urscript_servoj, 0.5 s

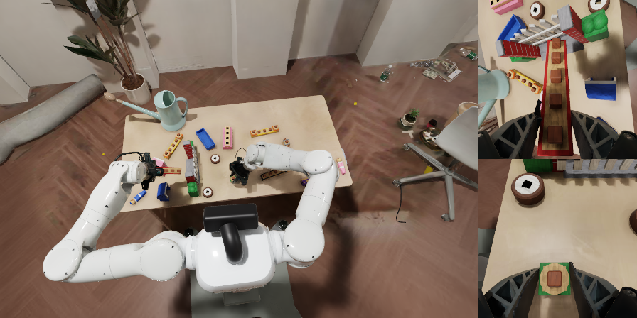R joints -4 -61 -32 -80 54 14 35, 416 -8 39, -6 49 -87, 100 9 -2, 30. L joints -29 5 28 -123 1 20 -65, 391 333 241, 43 -8 -90, -89 11 -44, 31. Camera -138 -21 1304, 46 -1 -89, -6 -100 -2
servoj([-0.0769, -1.0685, -0.5521, -1.3954, 0.9454, 0.2397, 0.6175]) # right
rq_move(161) # right
servoj([-0.5124, 0.0891, 0.4944, -2.1409, 0.0187, 0.3430, -1.1296]) # left
rq_move(158) # left

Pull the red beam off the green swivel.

servoj([-0.1118, -1.0972, -0.5586, -1.3399, 0.9441, 0.2193, 0.6263]) # right
rq_move(255) # right
servoj([-0.4335, 0.0952, 0.4395, -2.1280, 0.0345, 0.3385, -1.1353]) # left
rq_move(255) # left
